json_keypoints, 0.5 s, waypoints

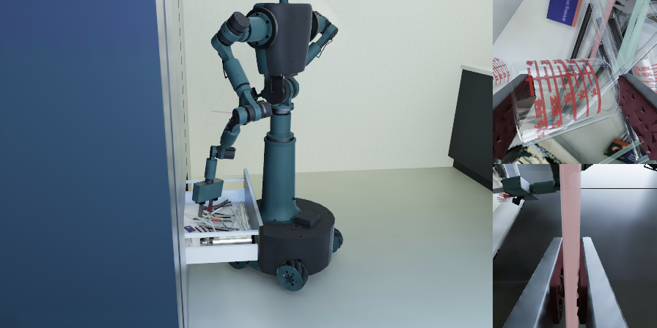R 305 1 419, -28 96 0, -1 0 100, 5. L 138 480 97, 8 15 -99, -4 -99 -15, 49. Base. Camera -985 1768 943, 54 -77 -34, -82 -57 0
{"right": {"points": [338.1, -113.9, 419.2, 305.0, 1.5, 406.6, 304.8, 1.5, 431.5]}, "left": {"points": [128.6, 462.3, 215.0, 136.4, 445.9, 91.5, 138.9, 514.3, 101.9]}, "base": [0.0, 0.0, 0.000]}

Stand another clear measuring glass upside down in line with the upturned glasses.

{"right": {"points": [338.0, -113.8, 419.4, 304.9, 1.5, 407.7, 304.7, 1.6, 430.2]}, "left": {"points": [96.1, 534.3, 170.2, 95.3, 505.7, 49.4, 110.7, 567.9, 51.6]}, "base": [0.0, 0.0, 0.001]}
